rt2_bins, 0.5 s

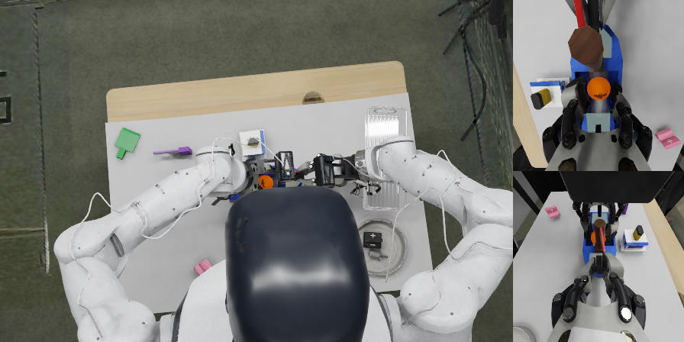R 321 -96 100, -2 93 -38, 100 2 0, 11. L 318 -12 70, -1 -46 -89, -100 0 1, 39. Camera 93 29 1625, 16 -1 -99, -9 -100 0

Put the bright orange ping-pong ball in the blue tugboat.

0 128 128 128 128 128 128 255 128 127 128 128 128 128 158
